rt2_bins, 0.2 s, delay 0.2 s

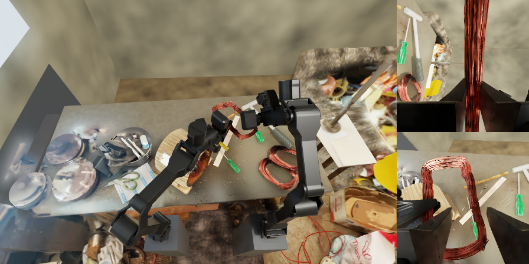R 334 -139 370, 53 42 -74, 36 -90 -26, 42. L 331 -60 334, 65 -74 -16, 11 -12 99, 8. Camera -119 45 990, 54 2 -84, -1 -100 -3

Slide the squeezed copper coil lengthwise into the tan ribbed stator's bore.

0 111 123 129 178 127 87 131 128 128 128 128 128 128 255
